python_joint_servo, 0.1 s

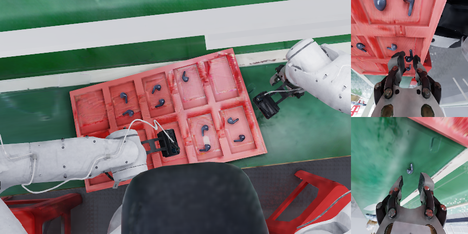R joints 21 -37 -46 -90 -77 -54 7, 411 -342 47, 1 1 -100, 87 50 1, 42. L joints 8 -55 16 -120 24 9 -74, 249 98 60, 1 0 -100, -99 -17 -1, 19. Camera 163 -2 1221, 16 -2 -99, -12 -99 0
right.servo_j([0.360, -0.643, -0.804, -1.576, -1.337, -0.943, 0.117])
right.gripper.move(0.042)
left.servo_j([0.144, -0.957, 0.283, -2.095, 0.422, 0.155, -1.286])
left.gripper.move(0.019)

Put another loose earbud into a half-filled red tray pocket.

right.servo_j([0.314, -0.667, -0.811, -1.542, -1.350, -0.907, 0.106])
left.servo_j([0.173, -0.974, 0.303, -2.048, 0.436, 0.138, -1.255])
left.gripper.move(0.012)
